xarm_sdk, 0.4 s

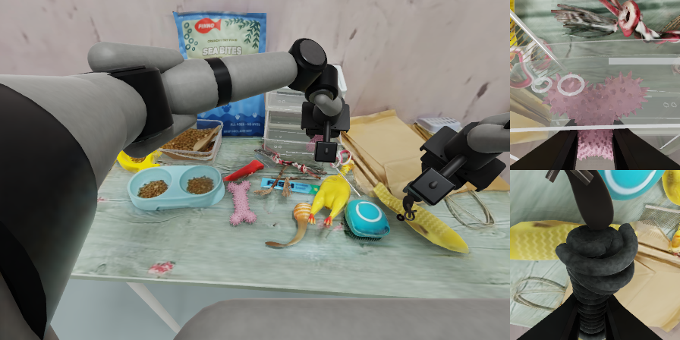R 379 -265 125, 25 -3 -97, 76 62 18, 18. L 567 -93 86, 40 -4 -91, 11 99 1, 27. Base. Camera 65 61 478, 70 0 -72, 0 -100 0
right.set_servo_cartesian([379.2, -265.0, 125.5, 169.3, 10.4, 127.0])
right.set_gripper_position(168)
left.set_servo_cartesian([567.2, -93.3, 86.4, 179.6, 24.0, 173.5])
left.set_gripper_position(251)
base.move(0.0, 0.0, 0.0)

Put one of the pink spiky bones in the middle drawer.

right.set_servo_cartesian([379.1, -265.1, 125.3, 169.4, 10.4, 127.0])
right.set_gripper_position(112)
left.set_servo_cartesian([567.4, -91.9, 85.5, 179.4, 24.0, 173.5])
left.set_gripper_position(402)
